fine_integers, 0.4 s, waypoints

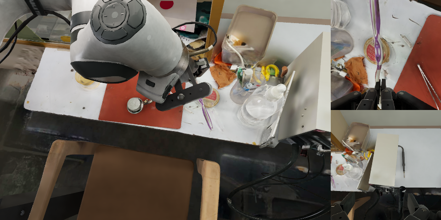R 343 -529 380, 47 0 -88, -2 -100 -2, 89. L 516 -190 87, 25 -26 -93, -35 87 -33, 6. Camera 269 -209 594, 27 15 -95, 17 -98 -10
34280,-52944,38041,-30377,379,-7601,8891,51583,-19047,8685,-5867,28517,-4529,554

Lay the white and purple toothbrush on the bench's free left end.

34280,-52944,38041,-30377,378,-7601,8892,51505,-19318,8663,-5869,28518,-4554,41
